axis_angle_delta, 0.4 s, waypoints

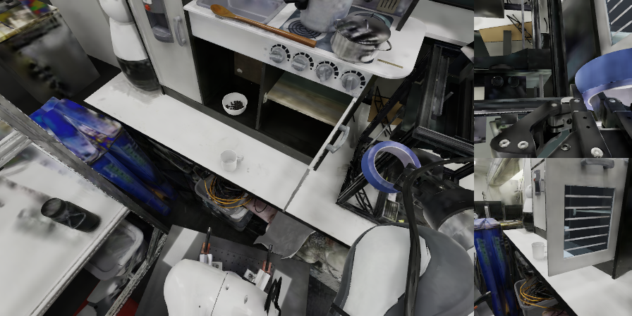R 311 -324 474, 85 -2 -53, 7 100 7, 16. Camera 30 -37 857, 50 14 -86, 26 -97 0

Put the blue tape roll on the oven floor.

position: 5.1 15.4 2.4; rotation: -0.43 0.47 -0.77 15.7; gripper: 0.0
